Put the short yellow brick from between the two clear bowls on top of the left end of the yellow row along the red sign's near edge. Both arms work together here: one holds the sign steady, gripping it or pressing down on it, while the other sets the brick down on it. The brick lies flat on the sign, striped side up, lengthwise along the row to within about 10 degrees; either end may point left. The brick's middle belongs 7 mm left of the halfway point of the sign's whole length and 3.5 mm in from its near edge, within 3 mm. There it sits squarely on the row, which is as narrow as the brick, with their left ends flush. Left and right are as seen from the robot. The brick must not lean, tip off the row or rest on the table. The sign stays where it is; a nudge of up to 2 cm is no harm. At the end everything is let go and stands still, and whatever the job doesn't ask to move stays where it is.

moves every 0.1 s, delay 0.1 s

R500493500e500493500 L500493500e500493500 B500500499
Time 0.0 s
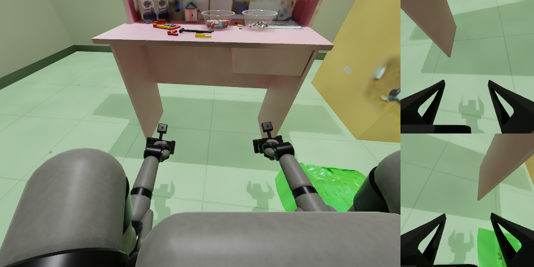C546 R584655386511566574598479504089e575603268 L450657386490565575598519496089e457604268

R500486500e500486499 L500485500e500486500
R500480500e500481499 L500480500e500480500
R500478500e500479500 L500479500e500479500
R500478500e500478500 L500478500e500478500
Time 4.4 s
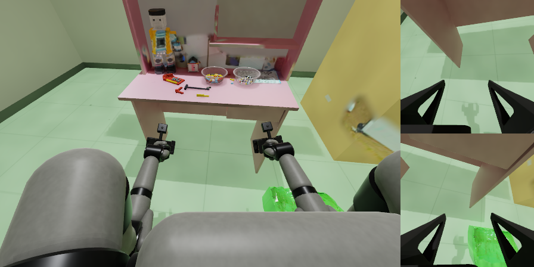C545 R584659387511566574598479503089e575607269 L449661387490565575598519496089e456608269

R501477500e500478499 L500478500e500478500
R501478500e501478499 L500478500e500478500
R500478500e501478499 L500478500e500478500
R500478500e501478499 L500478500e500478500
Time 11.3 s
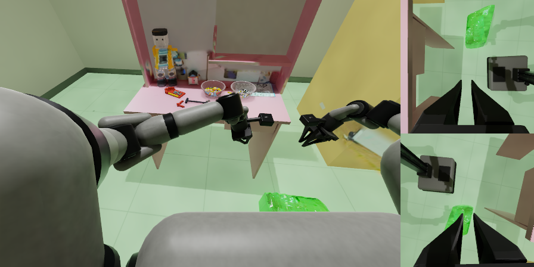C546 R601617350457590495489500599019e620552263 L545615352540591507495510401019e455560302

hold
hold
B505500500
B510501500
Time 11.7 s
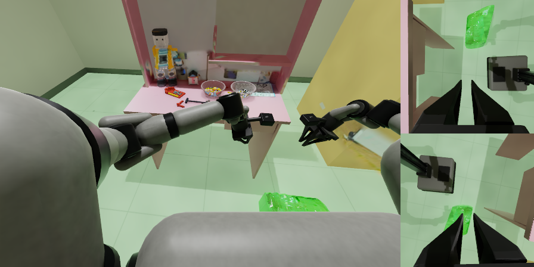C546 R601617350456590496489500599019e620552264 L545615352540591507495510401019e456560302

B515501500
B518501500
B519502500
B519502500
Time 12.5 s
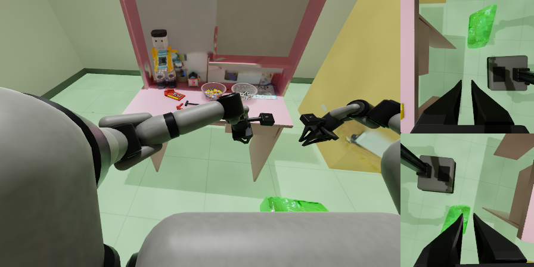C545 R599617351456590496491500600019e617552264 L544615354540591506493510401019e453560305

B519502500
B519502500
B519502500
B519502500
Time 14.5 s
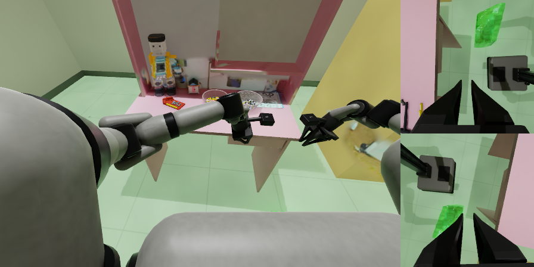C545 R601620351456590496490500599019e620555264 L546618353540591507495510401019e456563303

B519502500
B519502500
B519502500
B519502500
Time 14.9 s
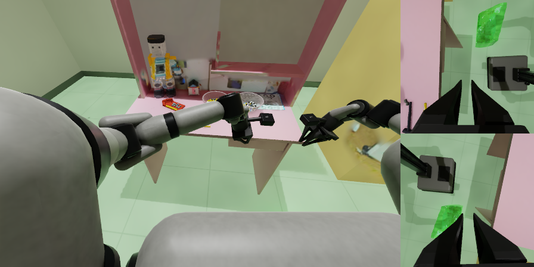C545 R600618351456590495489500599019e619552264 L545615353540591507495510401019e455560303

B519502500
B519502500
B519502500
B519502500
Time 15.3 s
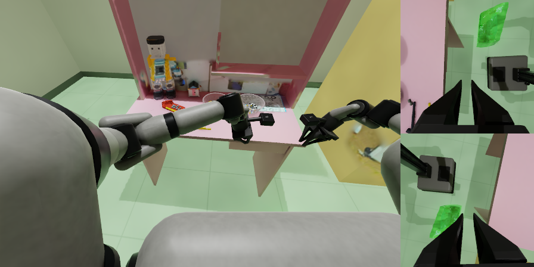C546 R603619352457590495488500599019e623554265 L548617353540591507496510401019e458562302

B519502500
B519502500
B519503500
B519503500
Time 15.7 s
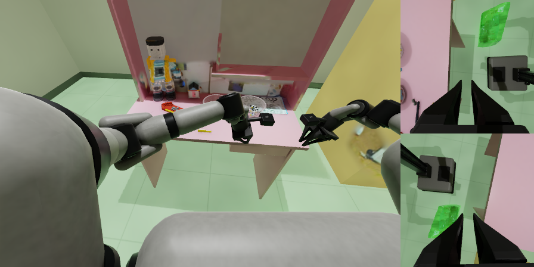C545 R602620351457590495489500599019e622555264 L547618353540591507495510401019e458563302

B519502500
B519502500
B519502500
B519502500
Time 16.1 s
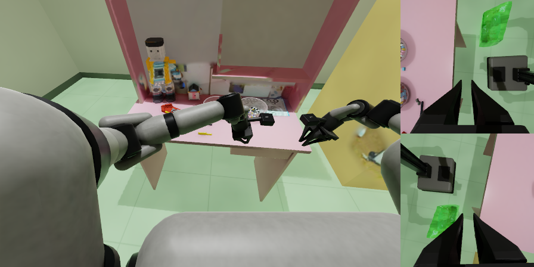C545 R602623350456590496489500599019e621558264 L547621352540591507495510401019e457566302

B519502500
B519502500
B519502500
B519502500
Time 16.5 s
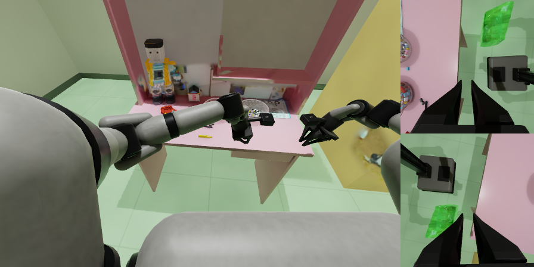C545 R601617353456590495489500599019e620552267 L546615355540591507495510401019e456560305

B519502500
B519502500
B519502500
B519502500
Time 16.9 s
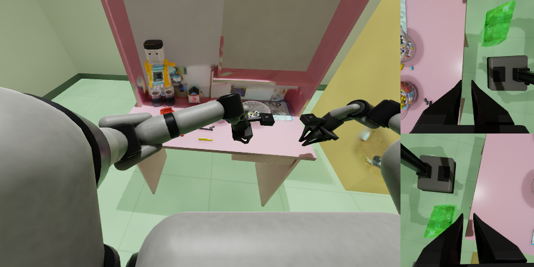C545 R599623351456590495489500599019e618558265 L544621353540591507495510401019e454566303

B519502500
B519502500
B519502500
B519502500
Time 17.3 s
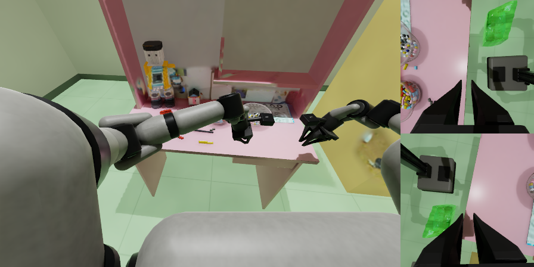C545 R604620349456590495489500599019e623554262 L549618351540591507495510401019e459562301

B519502500
B519502500
B519502500
B519502500
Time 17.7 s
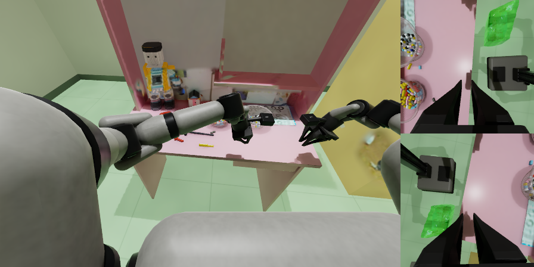C546 R598623354456590496489500599019e617557267 L543621356540591507495510401019e453565306

B519502500
B519502500
B519502500
B519502500
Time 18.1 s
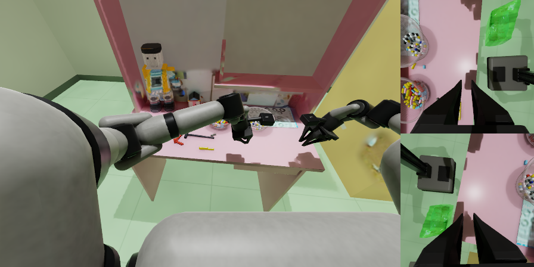C546 R595621350456590496491500600019e613556263 L540619353540591506493510401019e450564304

B519502500
B519502500
B519503500
B519503500
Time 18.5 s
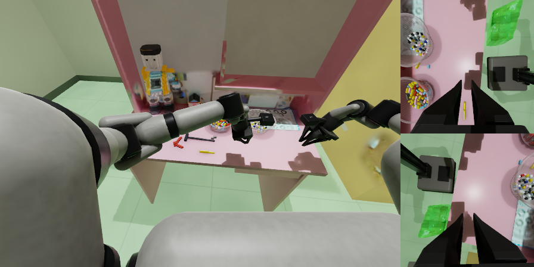C545 R599618352456590495489500599019e618553265 L544616353540591507495510401019e454561303

B519502500
B519502500
B519502500
B519502500
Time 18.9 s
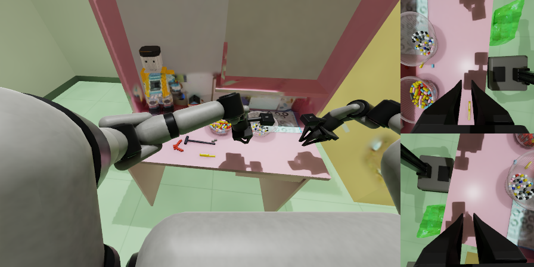C545 R597618351456590496491500600019e615553264 L542616354540591506494510401019e451561305

B519502500
B519502500
B519502500
B519502500
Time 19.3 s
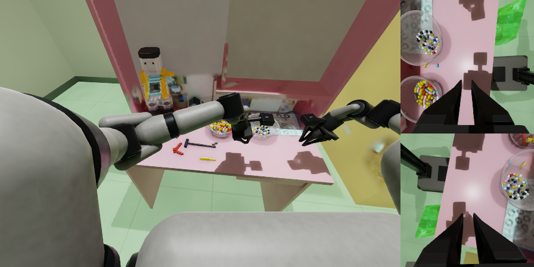C545 R600618353457590495488500599019e620553267 L545616355540591507496510401019e456561304

B520502500
B520502500
B519502500
B519502500
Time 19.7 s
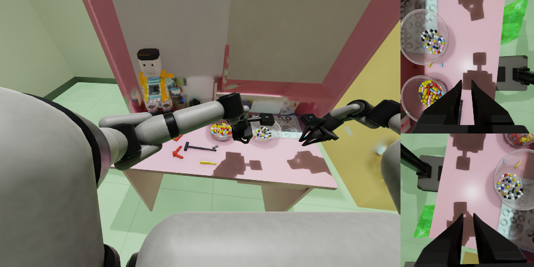C545 R602618353456590495489500599019e621552266 L546616355540591507495510401019e457560305

B519502500
B519502500
B519502500
B519502500
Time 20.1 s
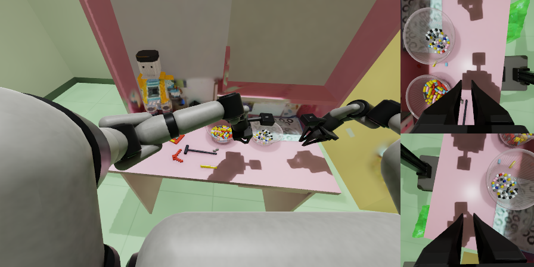C546 R600619352456590496490500599019e619553265 L545617354540591507495510401019e455562304

B519502500
B519502500
B519502500
B519502500
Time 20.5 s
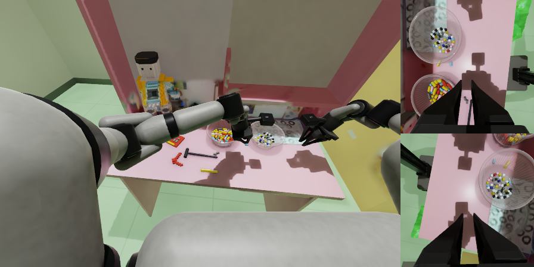C546 R607617351457590495488500599019e627552264 L552615352540591507496510401019e462560301

B519502500
B519502500
B519502500
B519502500
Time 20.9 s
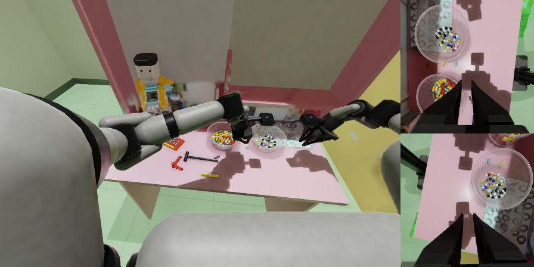C546 R600620350457590495489500599019e619555263 L544618351540591507496510401019e455563301

B519502500
B514502500
B509502500
hold
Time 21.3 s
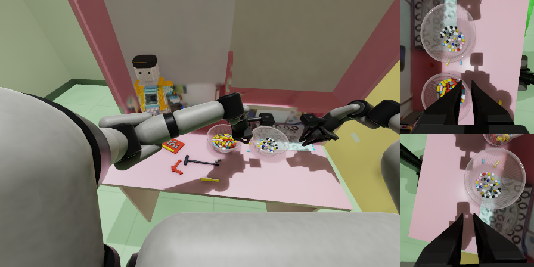C545 R601620353456590496489500599019e620554266 L546617355540591507495510401019e456562304

hold
hold
hold
L505506512501502504500
L511513524503504507500
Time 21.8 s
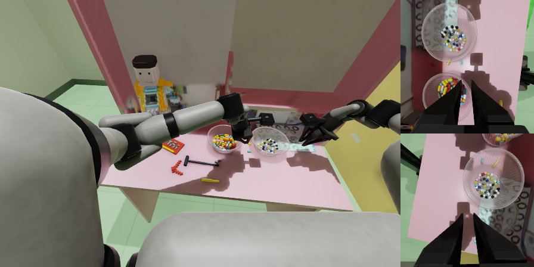C545 R601620353456590495489500599019e620554266 L546618355539592507494510401019e458562305

L514511524504504507500
L517509522503505506500
L517512525503505508500
L514511524503504508500
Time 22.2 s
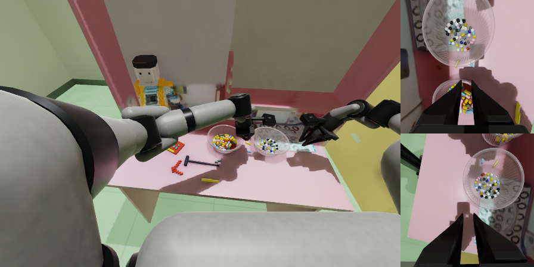C545 R601620353456590496489500599019e620554266 L550625366530595509488513402019e469559308

L516513515502503504500
L515516511502502502500
L511518509501501501500
L507513506
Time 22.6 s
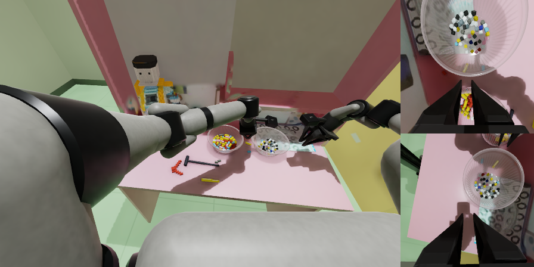C545 R601620353456590496489500599019e620554266 L555631372523597511483515403019e481558309

L507509504
L506509502
L505510501
L504509501
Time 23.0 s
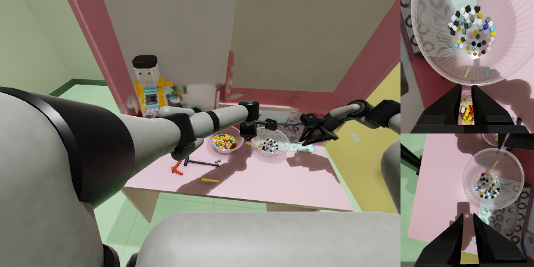C545 R601620353456590496489500599019e620554266 L556636374523597511483515403019e486559308

L503506502
L504505501
L504506501
L504507501
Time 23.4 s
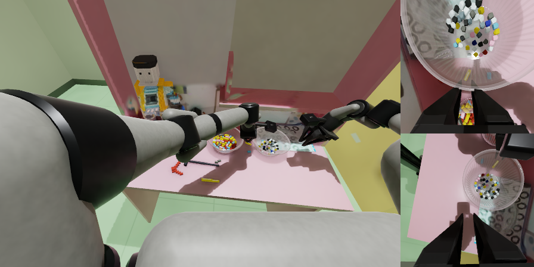C545 R601620353456590496489500599019e620554266 L557639374523597511483515403019e489560308

L503506501
L501503500
hold
hold
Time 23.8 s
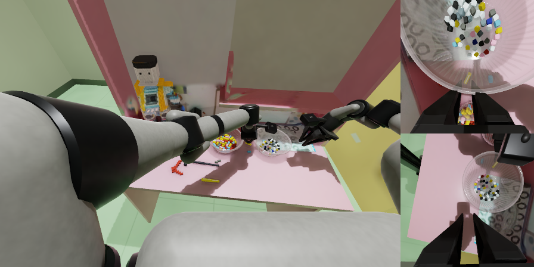C545 R601620353456590496489500599019e620554266 L558640374523597511483515403019e490561307

hold
L500504501500501500500
L500506501500503500500
L499507500500503500500
L499507500
L498507500
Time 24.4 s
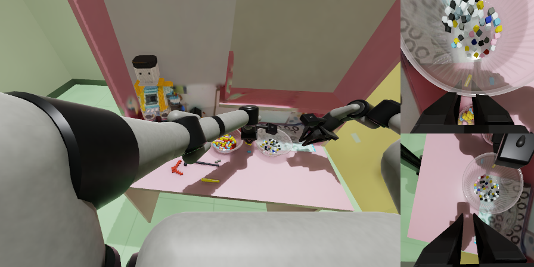C545 R601620353456590496489500599019e620554266 L559641375524596511479516404019e491561307

L497507500
L500500500500500500500
L500500500
hold
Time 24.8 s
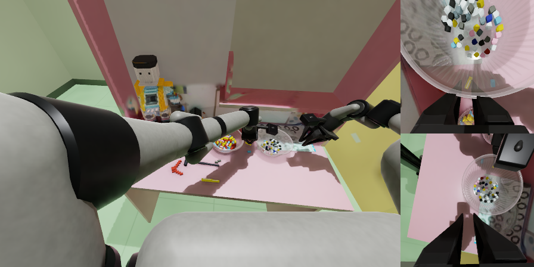C545 R601620353456590496489500599019e620554266 L560642375525596511479516404019e493561307

hold
L499500500500500500481
L499500500500500500481
L499499500500500500493
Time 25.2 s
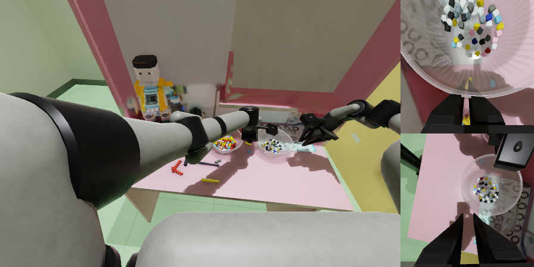C545 R601620353456590496489500599019e620554266 L560642375525596511479516404003e493561307

hold
hold
hold
hold
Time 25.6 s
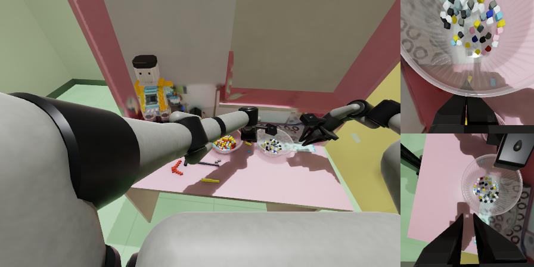C545 R601620353456590496489500599019e620554266 L559642375524596511479516404000e492561307

L498499500500500501523
L496498501499499501523
L494498502499499501519
L491498502
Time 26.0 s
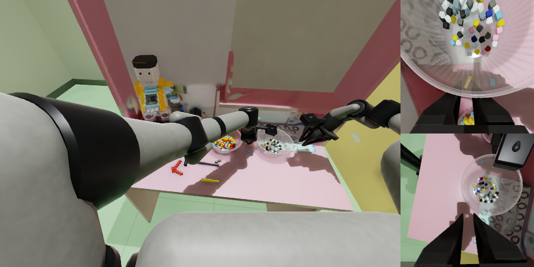C545 R601620353456590496489500599019e620554266 L559642375524597510479516404021e492561307

L493498501
L495499500
L498499499
hold
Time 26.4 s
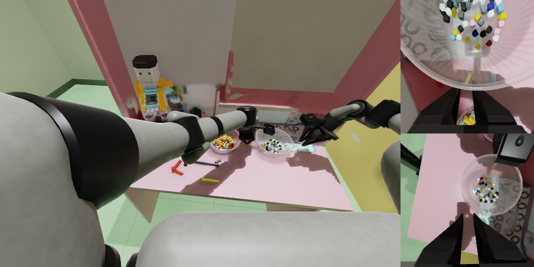C545 R601620353456590496489500599019e620554266 L557642375523597511479516403022e491561307

hold
hold
hold
hold
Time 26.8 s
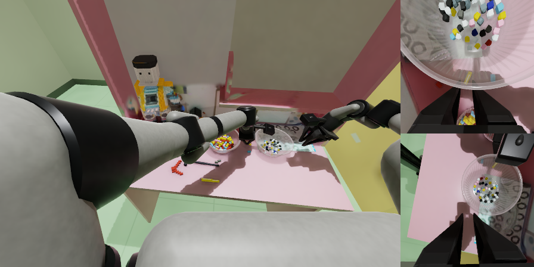C545 R601620353456590496489500599019e620554266 L557642375523597510479515403022e491561307

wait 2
L502500500
L504501499
L506501499
L506501499
L504502499
L503502500
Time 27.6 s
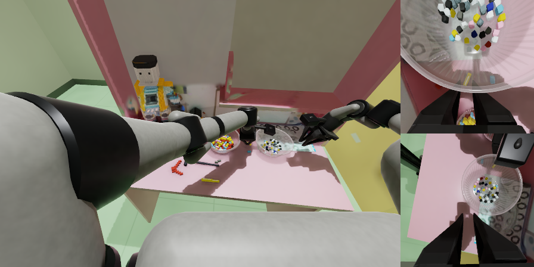C545 R601620353456590496489500599019e620554266 L558643374523597510480514403022e492561307

L502502501
L503501501
L504501500
L503501501
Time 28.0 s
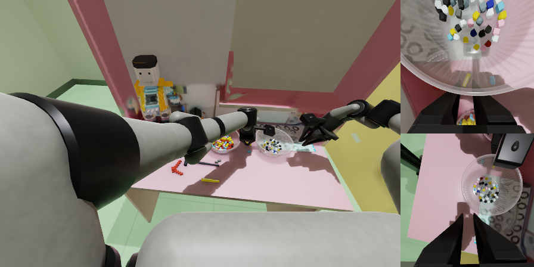C545 R601620353456590496489500599019e620554266 L557644374522597509480514403022e492561307

L503501501
L503501501
L500500500500500500500
hold
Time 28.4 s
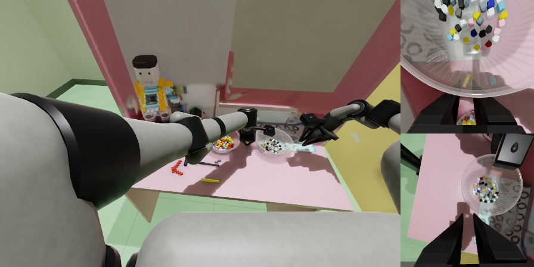C545 R601620353456590496489500599019e620554266 L557644374522597509480514403023e493561307

hold
hold
L501500500500500500477
L501499500500500500477
L500499500500500500490
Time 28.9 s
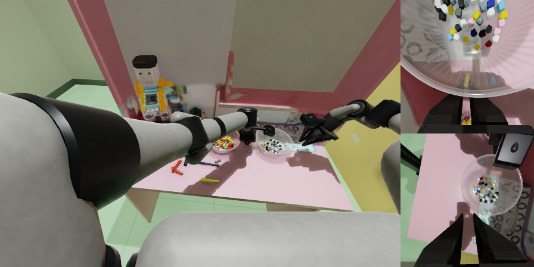C545 R601620353456590496489500599019e620554266 L557644374522597509480514403005e493561307

hold
hold
hold
L498502500
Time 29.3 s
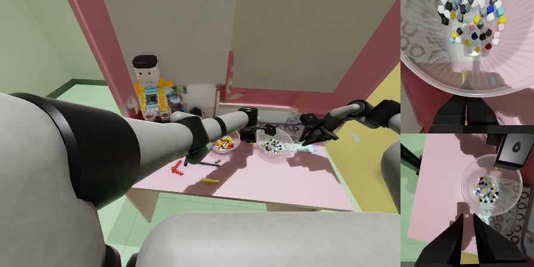C545 R601620353456590496489500599019e620554266 L558644374523597509480514403000e493561307

hold
hold
L502498500
L502498500
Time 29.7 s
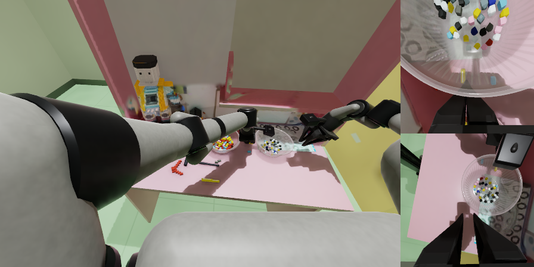C545 R601620353456590496489500599019e620554266 L557644375522597509480514403000e493561307

L502498500
L501498500
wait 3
L500495500
L500491499
L501492501499498496517
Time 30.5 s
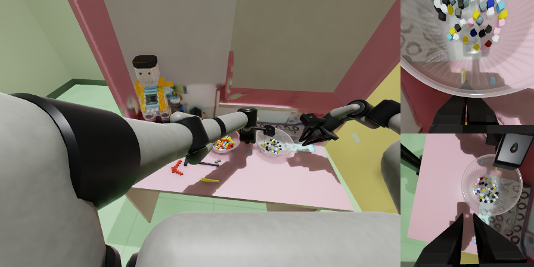C545 R601620353456590496489500599019e620554266 L558644374523597509479514403000e492561307

L501494504499495491517
L500498506499493490514
L500502505498493491500
L501502502499496495500
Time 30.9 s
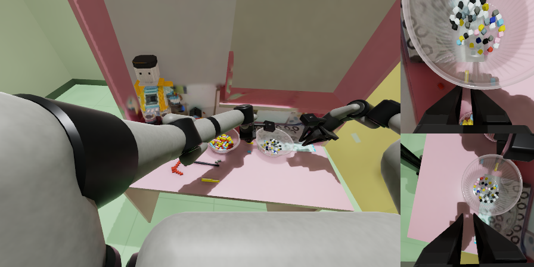C545 R601620353456590496489500599019e620554266 L559641375532594509487514402016e489563307

hold
hold
hold
hold
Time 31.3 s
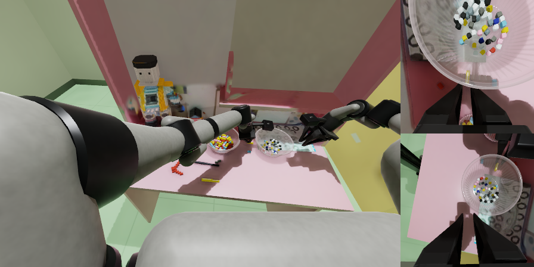C545 R601620353456590496489500599019e620554266 L559642376534593509489514402016e488564307

hold
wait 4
L502502500
L503504500500499500500
L504504500
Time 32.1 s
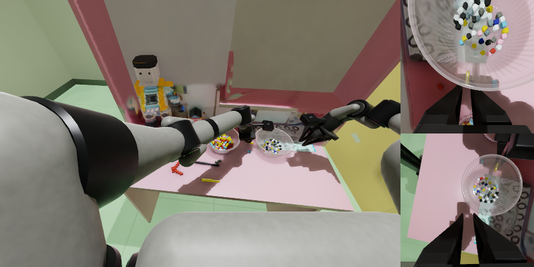C545 R601620353456590496489500599019e620554266 L559642376535593509490514402016e488564307

L503503501
L502502502
L501502501
hold
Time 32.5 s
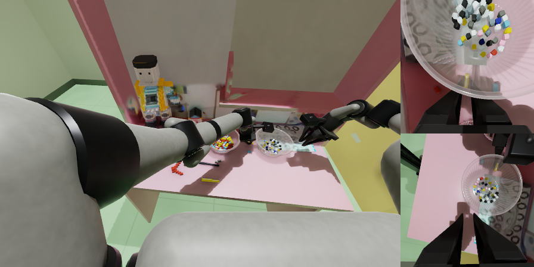C545 R601620353456590496489500599019e620554266 L560644376535593510490514401016e490564307

hold
hold
hold
hold
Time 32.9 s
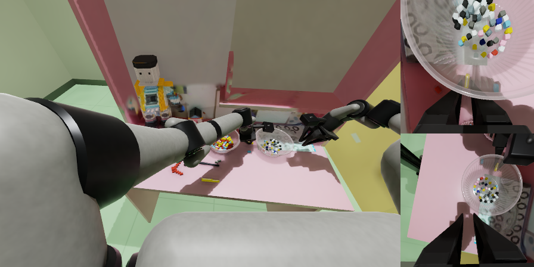C545 R601620353456590496489500599019e620554266 L560644376535593510490514401016e491564307

hold
L500500500500500500484
L500500500500500500484
L500500500500500500495
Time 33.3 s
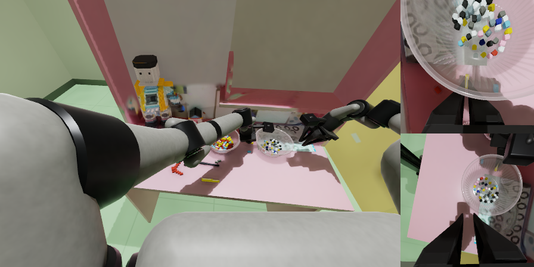C545 R601620353456590496489500599019e620554266 L560644376535593510490514401006e491564307

L500500500500500500495
L500500500499500500495
hold
hold
hold
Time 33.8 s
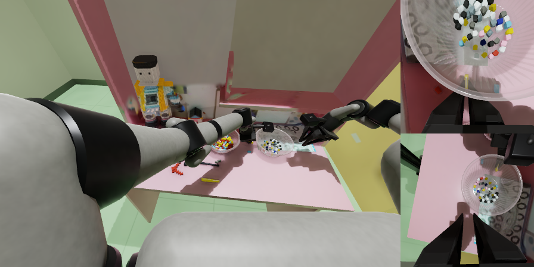C545 R601620353456590496489500599019e620554266 L560644376535593510491514401006e491564307

hold
L496490499
L492481498
L485469491
L481462487
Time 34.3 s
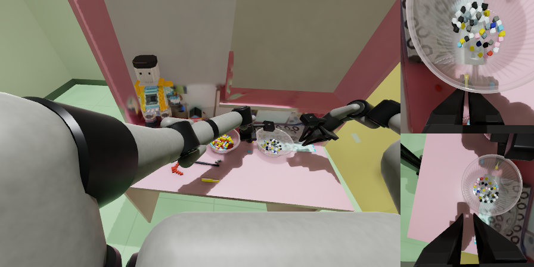C545 R601620353456590496489500599019e620554266 L560640374536593509490513401006e486564307

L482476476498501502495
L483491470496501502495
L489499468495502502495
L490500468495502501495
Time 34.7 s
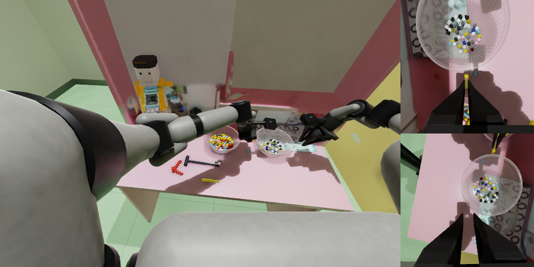C545 R601620353456590496489500599019e620554266 L555631365535593507488512401006e473563307

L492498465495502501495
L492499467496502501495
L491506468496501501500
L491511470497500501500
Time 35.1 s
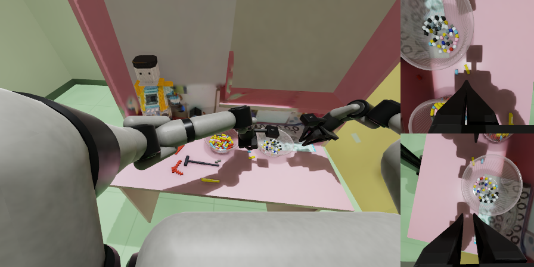C545 R601620353456590496489500599019e620554266 L553631352535594501485507401000e466564306

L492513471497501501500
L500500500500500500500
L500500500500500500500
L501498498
